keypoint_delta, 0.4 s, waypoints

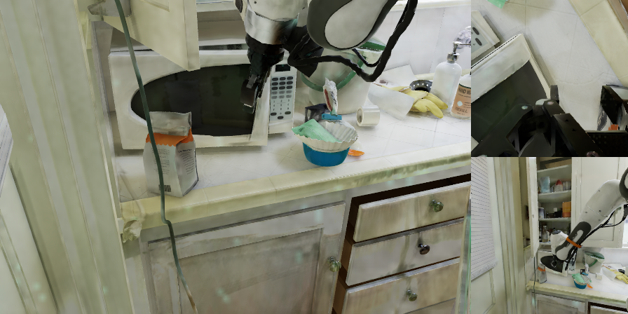R 35 317 781, -13 92 38, -35 31 -88, 48. Camera 520, 0 50 87, 100 0 0

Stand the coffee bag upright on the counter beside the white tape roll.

R413480499438509473445484444
